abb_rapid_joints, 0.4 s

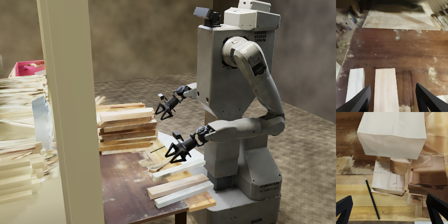R joints 47 -7 -4 138 -6 -42 1, 318 -240 206, 77 4 -64, 6 -100 1, 89. L joints -31 3 5 -123 7 31 -1, 433 271 178, 88 4 -48, 7 -100 4, 56. Camera 946 1710 979, -31 -89 -34, -94 33 0
T_ROB_R: MoveAbsJ [46.6,-6.6,-3.6,138.5,-5.8,-41.9,0.9], vmax, fine, tool0;
T_ROB_R: g_MoveTo 89.1;
T_ROB_L: MoveAbsJ [-30.9,2.7,4.9,-123.1,7.2,30.8,-0.7], vmax, fine, tool0;
T_ROB_L: g_MoveTo 56.3;

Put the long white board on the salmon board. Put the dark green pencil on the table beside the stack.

T_ROB_R: MoveAbsJ [48.4,-12.9,-2.6,133.0,-5.3,-35.0,6.7], vmax, fine, tool0;
T_ROB_R: g_MoveTo 28.2;
T_ROB_L: MoveAbsJ [-29.5,3.5,7.5,-119.9,9.7,37.8,-2.2], vmax, fine, tool0;
T_ROB_L: g_MoveTo 57.9;
